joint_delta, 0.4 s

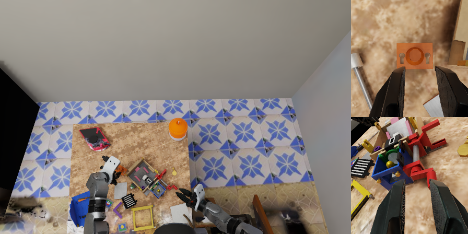R joints -24 -47 69 5 71 -21 15, 243 -26 54, 55 79 -26, 63 -60 -49, 21. L joints -37 49 -12 22 -5 48 -53, 342 249 56, 43 -28 -86, -54 -84 0, 26. Camera 73 13 1146, 44 -3 -90, -3 -100 2

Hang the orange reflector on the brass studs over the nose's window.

R500500500500500500500501 L486490492546508473500501
